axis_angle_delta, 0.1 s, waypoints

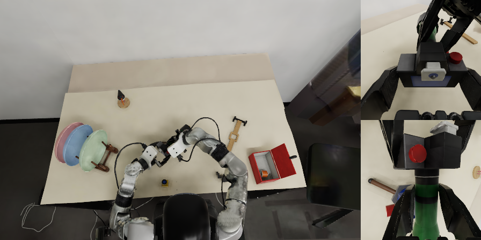R 346 40 108, 14 60 -79, 65 55 53, 30. L 318 74 109, 63 -70 -34, -74 -67 2, 72. Camera 29 24 1023, 43 -3 -90, -3 -100 1

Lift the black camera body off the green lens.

right position: -0.1 -0.1 -0.2; rotation: -0.33 0.91 -0.24 0.7; gripper: 0.0
left position: -0.1 -0.3 0.0; rotation: -0.69 0.72 -0.03 3.4; gripper: 3.1
